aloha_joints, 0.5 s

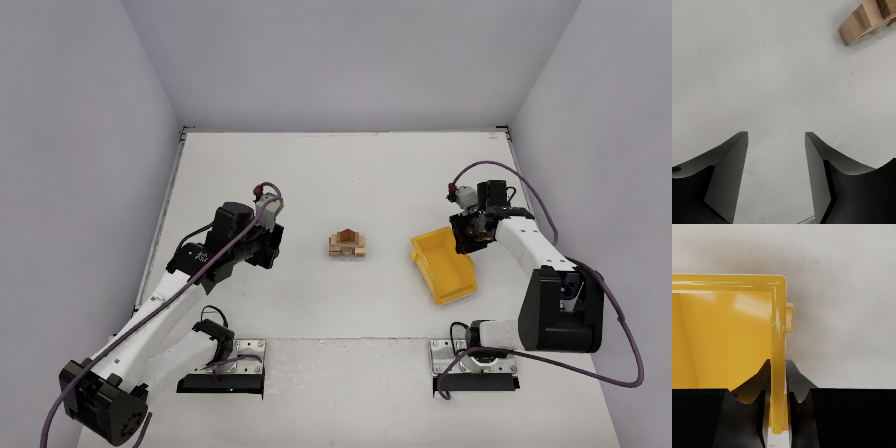R joints -4 79 45 -35 -9 -17, 263 -305 73, 36 14 -92, 34 -94 -1, 12. L joints -26 50 43 -37 2 5, 224 196 167, 62 -33 -71, -46 -89 0, 50. Camera -169 29 963, 50 0 -87, 0 -100 0
[-0.446, 0.869, 0.750, -0.644, 0.036, 0.083, 0.54, -0.063, 1.373, 0.792, -0.610, -0.155, -0.293, 0.12]

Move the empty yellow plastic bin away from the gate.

[-0.446, 0.869, 0.750, -0.644, 0.036, 0.083, 0.54, -0.064, 1.377, 0.794, -0.591, -0.172, -0.307, 0.00]
